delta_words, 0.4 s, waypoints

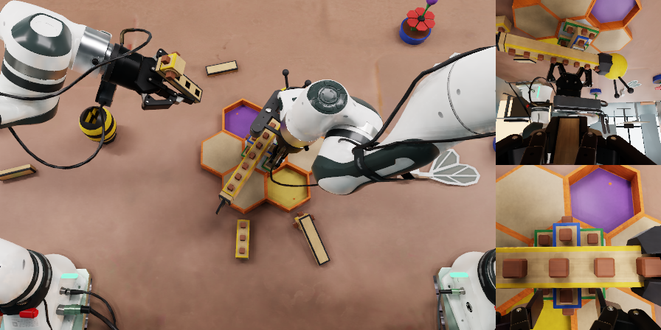R 65 966 406, -20 97 12, 53 0 85, 63. L -135 741 448, 86 50 -12, 15 -1 99, 31. Camera 1042, -1 93 36, 100 2 0

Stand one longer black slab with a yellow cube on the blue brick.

R left 8 down 5 away 4 tipleft 1 open 1 L right 0 tipaway 0 close 31
